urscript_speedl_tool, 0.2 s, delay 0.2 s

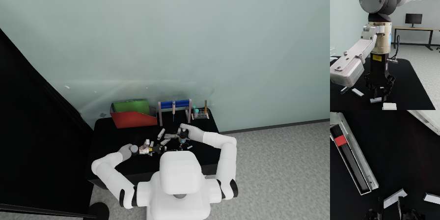R 114 1220 538, -2 100 -1, 27 1 96, 23. L -24 1158 496, 98 18 13, 14 -1 -99, 32. Camera 1247, -2 79 62, 100 2 0

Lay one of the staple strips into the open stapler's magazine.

speedl(in_tool([-0.002, 0.008, 0.003, 0.00, -0.02, 0.75]), a=5) # right
rq_move(166) # right
speedl(in_tool([0.000, 0.000, 0.000, 0.00, 0.00, 0.00]), a=5) # left
rq_move(138) # left
